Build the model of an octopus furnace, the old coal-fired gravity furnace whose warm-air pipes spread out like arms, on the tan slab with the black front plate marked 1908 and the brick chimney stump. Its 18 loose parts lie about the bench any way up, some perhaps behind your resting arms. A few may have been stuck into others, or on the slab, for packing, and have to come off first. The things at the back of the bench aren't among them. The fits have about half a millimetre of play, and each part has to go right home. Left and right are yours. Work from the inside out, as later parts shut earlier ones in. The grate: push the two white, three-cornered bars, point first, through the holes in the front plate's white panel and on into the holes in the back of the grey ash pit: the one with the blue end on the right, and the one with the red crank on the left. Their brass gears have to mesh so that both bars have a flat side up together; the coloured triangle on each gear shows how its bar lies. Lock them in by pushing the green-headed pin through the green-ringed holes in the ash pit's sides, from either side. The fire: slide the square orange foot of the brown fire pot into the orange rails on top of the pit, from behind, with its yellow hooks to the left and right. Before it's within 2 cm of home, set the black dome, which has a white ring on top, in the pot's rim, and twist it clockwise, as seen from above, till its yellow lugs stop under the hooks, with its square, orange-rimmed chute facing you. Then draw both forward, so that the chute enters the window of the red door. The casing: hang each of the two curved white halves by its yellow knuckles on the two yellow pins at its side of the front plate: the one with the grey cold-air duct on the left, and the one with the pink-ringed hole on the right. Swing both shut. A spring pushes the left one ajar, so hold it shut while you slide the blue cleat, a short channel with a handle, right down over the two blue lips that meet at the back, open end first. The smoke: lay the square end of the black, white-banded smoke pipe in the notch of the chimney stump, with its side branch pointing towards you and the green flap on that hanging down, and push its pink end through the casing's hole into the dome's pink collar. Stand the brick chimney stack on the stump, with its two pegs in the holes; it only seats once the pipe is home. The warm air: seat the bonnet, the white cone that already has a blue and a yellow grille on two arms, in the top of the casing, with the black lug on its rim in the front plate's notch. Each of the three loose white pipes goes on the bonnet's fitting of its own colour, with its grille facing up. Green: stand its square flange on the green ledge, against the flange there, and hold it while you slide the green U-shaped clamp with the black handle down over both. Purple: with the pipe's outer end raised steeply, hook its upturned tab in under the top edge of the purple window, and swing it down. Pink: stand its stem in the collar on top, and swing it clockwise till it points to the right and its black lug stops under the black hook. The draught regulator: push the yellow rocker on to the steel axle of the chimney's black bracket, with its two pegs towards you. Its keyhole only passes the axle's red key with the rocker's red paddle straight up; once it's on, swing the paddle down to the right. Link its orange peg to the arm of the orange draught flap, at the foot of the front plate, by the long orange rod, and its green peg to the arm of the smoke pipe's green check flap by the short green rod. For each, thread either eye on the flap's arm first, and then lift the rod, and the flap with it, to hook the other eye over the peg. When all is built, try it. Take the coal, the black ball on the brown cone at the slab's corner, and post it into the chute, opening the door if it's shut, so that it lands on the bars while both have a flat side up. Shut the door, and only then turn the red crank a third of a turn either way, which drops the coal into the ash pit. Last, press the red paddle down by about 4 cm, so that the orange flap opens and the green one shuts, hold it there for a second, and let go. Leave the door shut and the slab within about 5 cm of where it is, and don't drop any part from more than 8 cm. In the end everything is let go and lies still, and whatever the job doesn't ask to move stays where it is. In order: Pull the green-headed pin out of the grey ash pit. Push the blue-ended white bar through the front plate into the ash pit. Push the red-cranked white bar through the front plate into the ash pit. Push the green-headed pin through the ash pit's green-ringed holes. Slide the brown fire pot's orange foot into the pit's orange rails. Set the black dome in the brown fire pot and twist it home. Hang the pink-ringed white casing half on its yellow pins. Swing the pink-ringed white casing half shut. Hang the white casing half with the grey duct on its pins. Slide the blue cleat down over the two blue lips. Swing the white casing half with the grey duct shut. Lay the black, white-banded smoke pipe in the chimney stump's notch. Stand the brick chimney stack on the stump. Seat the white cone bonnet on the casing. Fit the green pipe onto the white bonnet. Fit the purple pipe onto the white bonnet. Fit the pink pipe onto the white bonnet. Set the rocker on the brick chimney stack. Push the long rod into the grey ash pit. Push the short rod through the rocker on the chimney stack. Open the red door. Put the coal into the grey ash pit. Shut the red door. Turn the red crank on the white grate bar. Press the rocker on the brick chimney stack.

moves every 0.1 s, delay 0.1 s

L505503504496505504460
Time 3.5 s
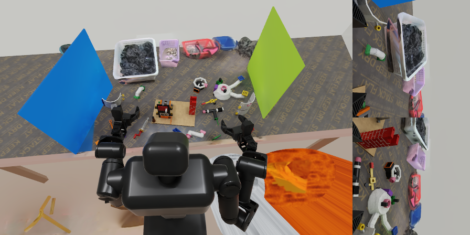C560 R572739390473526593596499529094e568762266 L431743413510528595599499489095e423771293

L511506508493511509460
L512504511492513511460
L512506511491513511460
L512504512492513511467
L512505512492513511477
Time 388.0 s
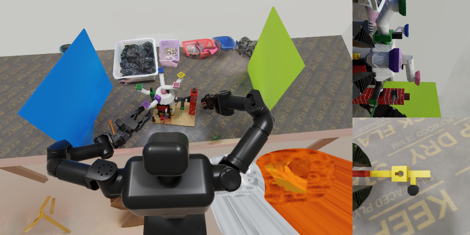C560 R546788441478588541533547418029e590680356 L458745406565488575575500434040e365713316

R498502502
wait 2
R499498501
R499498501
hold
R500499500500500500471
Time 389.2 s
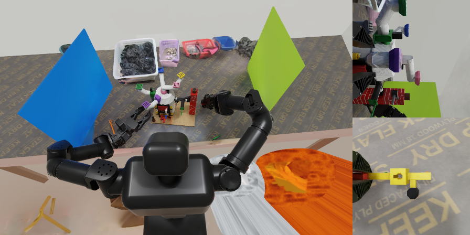C560 R545789442477588541532547418010e590681356 L458745406565488575575500434040e365713316

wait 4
R500486497499500502491 L492502488
R500472494498500504491 L483504475500502500500
R501464495498500505491 L480507471499503499500
R501471487496499511491 L496505476500509498500
R502478481493498516491 L511503480501515498500
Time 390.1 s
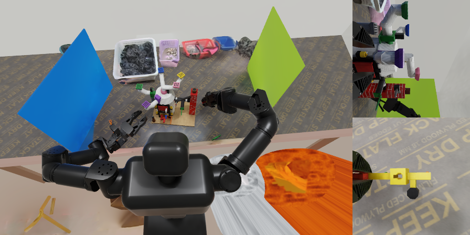C560 R545778438468587537529546416010e595678351 L453746396571486569570499428040e363712311

R504481478492499517491 L517502486501517498500
R504479480493499517491 L520502489501517498500
R503479480493499517491 L521500490502517498500
R504480481493499517491 L521500490502518498500
R503481479492499517491 L521501490502518498500
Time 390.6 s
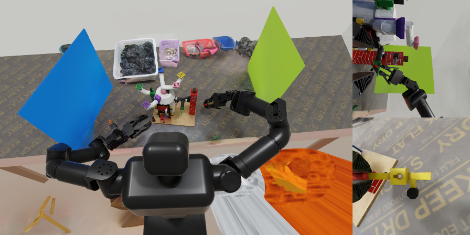C560 R545769426443579525519542411010e606681341 L462747389587482546546498411040e365714315

R504481479492499517491 L522501490502518498500
R502481479493499518491 L521500490501517498500e510511516
R501482480493499517491 L521500490501517498500e511512516
R496483478492499517491 L521500490501517497500
R490482478492499517491 L522500490502518497500
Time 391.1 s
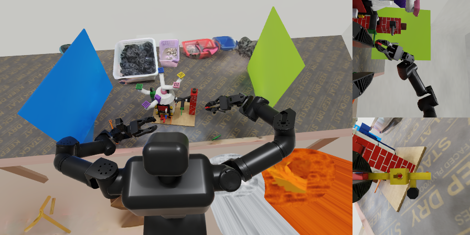C560 R545759415420559513510534406010e612688334 L472746382596477515515499401040e370718324

R482484479493499515491 L513501495501510499500
R475485480494499514491 L504501500
R476487483495498512491
R475489483495498511491
R472488483495499511491
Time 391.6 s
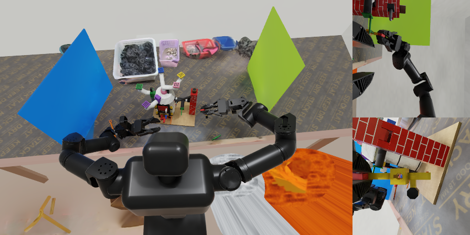C560 R535752405408538506504525403010e614691332 L477747380597476503503500400040e374720329

R469486482494498511491
R469486482494498512491
R468486482495498512491
R470488481495498512491
R470487481495498512491
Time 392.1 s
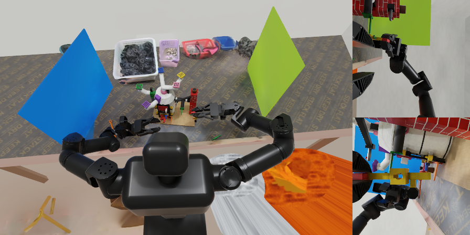C560 R520745397402518502501517402010e613694333 L477747380597476503503500400040e374720329

R469488481494499512491
R469487482494498511491
R470487481494498511491e490505513
R470486482495498512491
R472490482495498511491
